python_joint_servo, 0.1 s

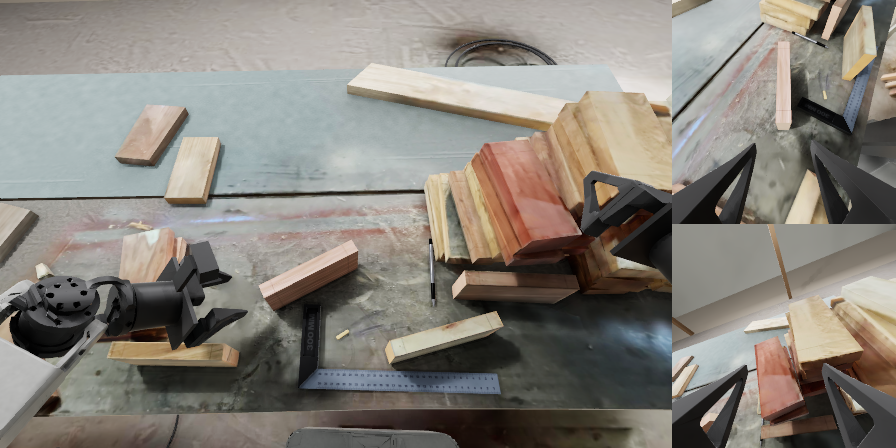R joints 30 -18 3 126 -39 -17 -22, 456 -246 282, 94 0 -34, -11 -95 -31, 89. L joints -25 42 -7 -107 3 19 44, 371 251 117, 34 -59 -73, -86 -51 1, 63. Camera 219 67 613, 49 5 -87, 4 -100 -4
right.servo_j([0.525, -0.321, 0.054, 2.195, -0.673, -0.290, -0.376])
right.gripper.move(0.089)
left.servo_j([-0.430, 0.728, -0.129, -1.862, 0.048, 0.333, 0.767])
left.gripper.move(0.063)

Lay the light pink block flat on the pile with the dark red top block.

left.servo_j([-0.415, 0.720, -0.147, -1.849, 0.037, 0.329, 0.764])
left.gripper.move(0.064)
